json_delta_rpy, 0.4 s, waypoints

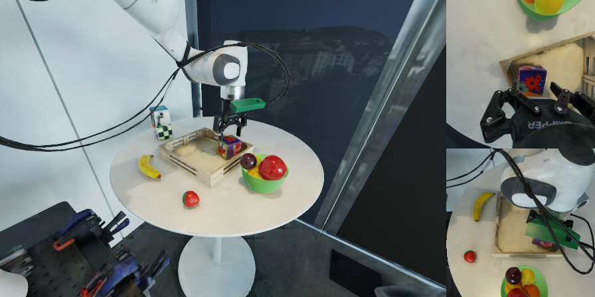R 701 -80 85, -1 0 -100, -93 38 1, 88. Camera 155 -410 397, 72 48 -49, 57 -82 3

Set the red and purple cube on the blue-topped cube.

{"arm": {"position": {"x": 3.9, "y": -2.2, "z": -36.0}, "rotation": {"roll": -0.3, "pitch": -0.5, "yaw": -0.6}, "grip": 0.55}}
